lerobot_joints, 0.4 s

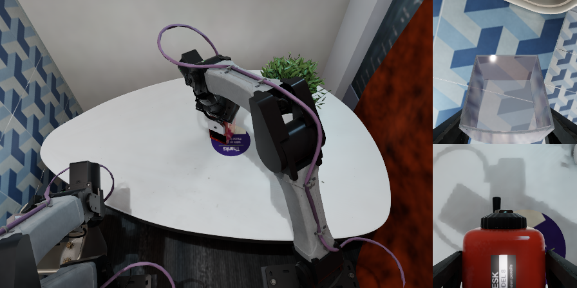R joints 28 125 104 -55 25 58, 455 -66 108, 40 -26 -88, -54 -84 0, 64. L joints 7 66 18 -26 -69 90, 139 405 110, -1 94 -34, -95 -12 -28, 57. Camera -107 -19 718, 59 -3 -81, -6 -100 -1
{"right_j1.pos": 28.0, "right_j2.pos": 124.7, "right_j3.pos": 104.1, "right_j4.pos": -54.7, "right_j5.pos": 24.9, "right_j6.pos": 57.9, "right_grip.pos": 71, "left_j1.pos": 6.8, "left_j2.pos": 65.6, "left_j3.pos": 18.0, "left_j4.pos": -26.0, "left_j5.pos": -69.1, "left_j6.pos": 89.7, "left_grip.pos": 63}

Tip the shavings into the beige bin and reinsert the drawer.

{"right_j1.pos": 28.1, "right_j2.pos": 124.6, "right_j3.pos": 103.8, "right_j4.pos": -55.0, "right_j5.pos": 24.5, "right_j6.pos": 57.9, "right_grip.pos": 65, "left_j1.pos": 6.6, "left_j2.pos": 65.5, "left_j3.pos": 17.7, "left_j4.pos": -25.4, "left_j5.pos": -68.5, "left_j6.pos": 90.8, "left_grip.pos": 51}
